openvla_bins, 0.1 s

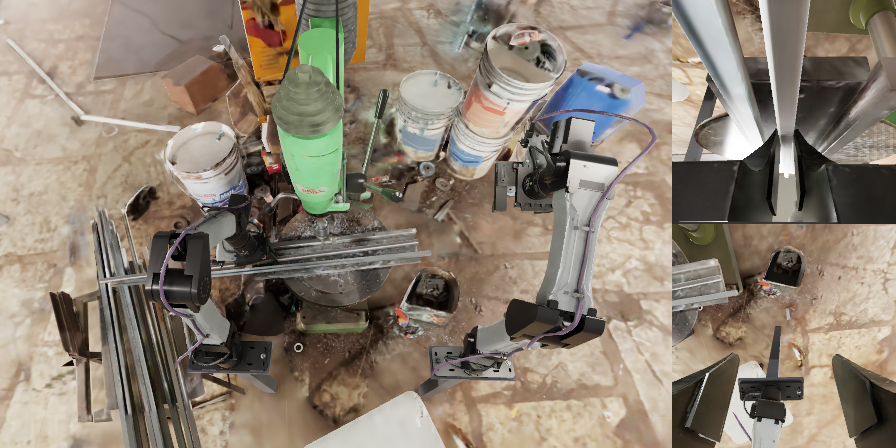R 397 -38 806, 4 2 100, 100 4 -4, 87. L -185 102 1070, 24 50 83, -14 -83 54, 12. Camera 1000, -2 -51 -86

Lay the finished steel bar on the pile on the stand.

128 128 128 128 128 128 255 128 127 125 128 128 128 0
